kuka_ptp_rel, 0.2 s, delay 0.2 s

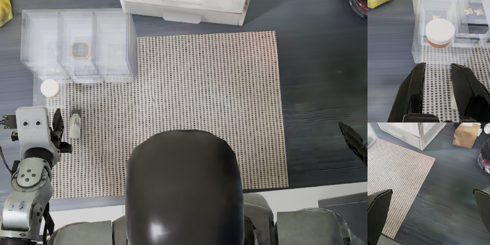R joints 10 -38 -69 -49 16 75 85, 174 -273 242, 74 35 -58, 40 -91 -4, 82. L joints 19 43 9 -29 -46 29 8, 237 244 75, 81 -4 -58, -4 -100 0, 25. Camera 30 13 1043, 18 -1 -98, -6 -100 0

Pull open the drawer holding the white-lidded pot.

L: PTP_REL {A1 1.67, A2 -0.34, A3 0.31, A4 -0.86, A5 0.37, A6 -0.71, A7 -0.24}
L: GRIP(0.0)
